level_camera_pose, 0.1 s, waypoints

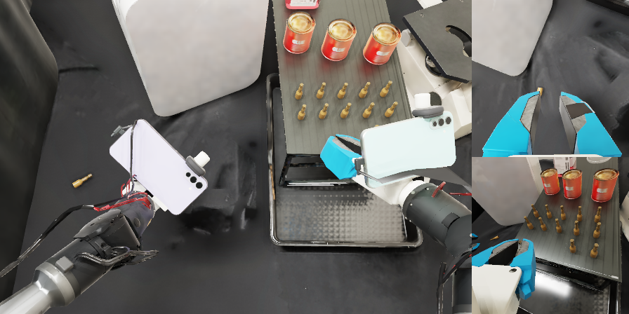R 181 658 312, -34 58 74, 94 23 25, 5. L -120 786 330, 13 74 67, 67 43 -61, 25. Camera 886, 1 92 40, 100 -2 0
R545665328466558574594523525005 L470696332513574567567543439025

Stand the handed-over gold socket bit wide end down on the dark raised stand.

R554665334482557580598508517000 L466703337504573568564550442026
